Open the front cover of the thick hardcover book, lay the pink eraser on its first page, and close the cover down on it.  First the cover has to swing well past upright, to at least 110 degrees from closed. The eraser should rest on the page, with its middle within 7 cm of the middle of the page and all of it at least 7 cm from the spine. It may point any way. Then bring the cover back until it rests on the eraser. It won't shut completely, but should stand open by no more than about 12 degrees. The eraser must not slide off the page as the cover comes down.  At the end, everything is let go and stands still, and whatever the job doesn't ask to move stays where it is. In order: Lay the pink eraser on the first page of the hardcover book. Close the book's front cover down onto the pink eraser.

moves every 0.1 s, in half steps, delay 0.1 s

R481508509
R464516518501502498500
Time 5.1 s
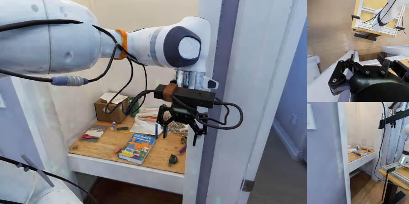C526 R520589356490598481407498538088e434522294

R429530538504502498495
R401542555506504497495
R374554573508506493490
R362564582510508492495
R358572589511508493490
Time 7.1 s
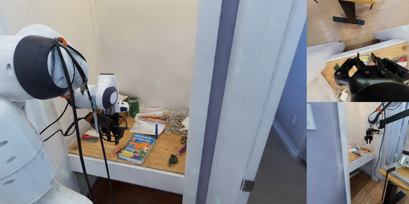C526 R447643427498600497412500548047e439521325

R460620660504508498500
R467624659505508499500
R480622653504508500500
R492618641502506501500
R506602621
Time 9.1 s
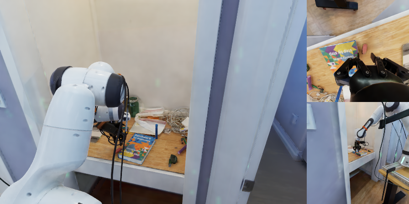C526 R442679469500600500415500553047e452547372

hold
R490510501500508500492
R478522506500518500492
R479538504500516500493
R485550505502510501500
R494556506
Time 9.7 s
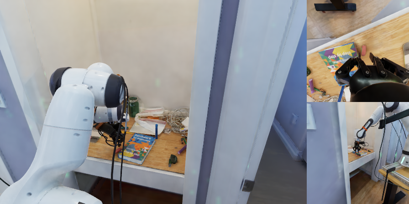C526 R440682468500600499418501558039e451548373

R503556506
R504552509
R503546511
R500534512
R501528510
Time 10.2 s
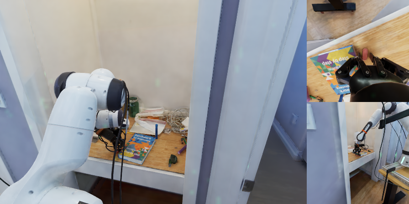C526 R440691468500600498419501559038e451552377

R498518511504500500487
R498512511504500500487
R498508511504500500464
R499506509504500500474
R499504509504500500476
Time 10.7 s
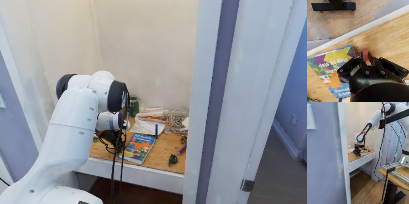C526 R440693468500600498419501559023e452554378

R499502509504500500480
R498484508504500500480
R498464508504500500480
R499432506
R497402501
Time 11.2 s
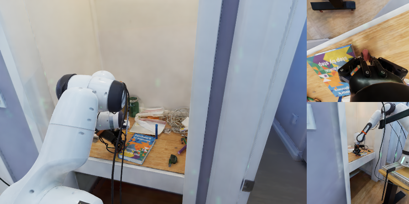C526 R440692469500600499419501559021e451554378

R497412494
R494434487
R491464481
R490486478
R489496475
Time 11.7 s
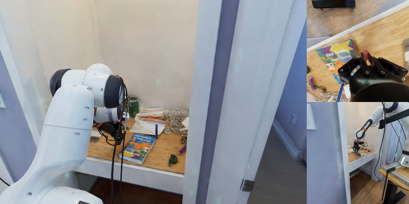C526 R441681472502600502419501559021e450549374

R491496476
R492492482
R496490486
R500490493
R503492495
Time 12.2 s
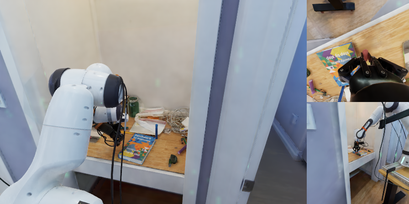C526 R439681470501600500420500560021e450548373

R504496498
hold
hold
R498504503
R498504503
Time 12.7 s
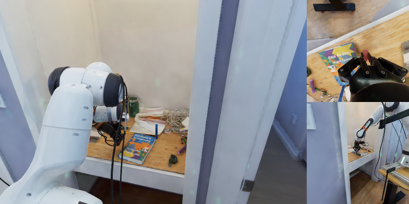C526 R440680469500600500419500559021e451547372

R498504503
R500504504
R500504504
R500504504
R500504504
R513500501500510500490
R527498497500520500490
R555494493500538500490
R579490488501552498490
R601486482502566497490
R614482476500574496490
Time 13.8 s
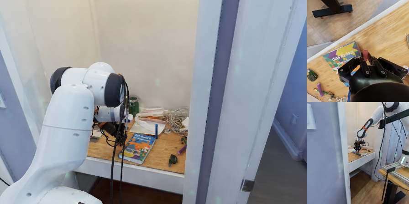C526 R447680468499600499430500571021e452547372

R616482473502578497490
R617482471502580497490
R615486470502582497490
R615490470502582497490
R614496472502582497490
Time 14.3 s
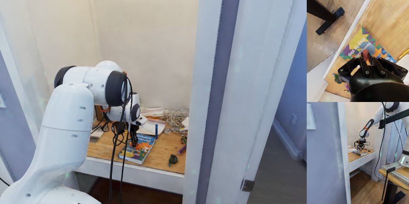C526 R469679464499600499469501595021e456545369

R613498473502582497490
R605504475502578497490
R597508480504574498490
R580514486504564498490
R568520491504554498490
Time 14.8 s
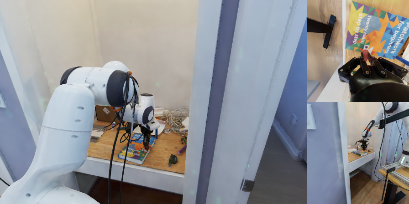C526 R490679459499600499516502599021e460545368

R548526498502536497490
R536528502502522497490
R523520509502514497490
R515512514502510497490
R512506516503508495490
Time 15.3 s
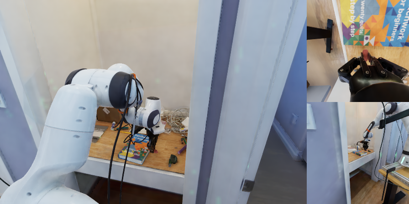C526 R497683456499600498532502595021e462546369

R511502518505508496490
R512502516505506496490
R510502515502506497490
R507504511502506497490
R507504508
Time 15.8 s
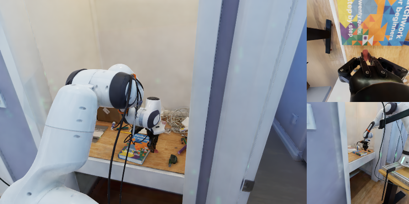C526 R497683457499600500534500594021e462547369

R504502505
hold
hold
hold
hold
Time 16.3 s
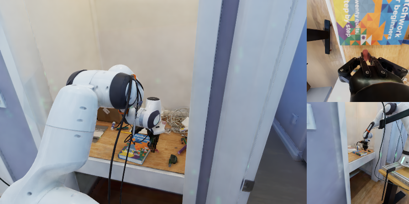C526 R498683458500600500536500593021e462548370

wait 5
R499518502
R499538506
R495550509
R491556511
R485544514
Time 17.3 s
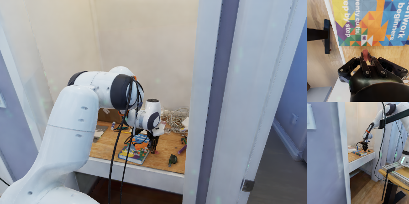C526 R498687458501600500535500594021e462549371

R478528517
R478512517
R481500517
R487490514
R493482508
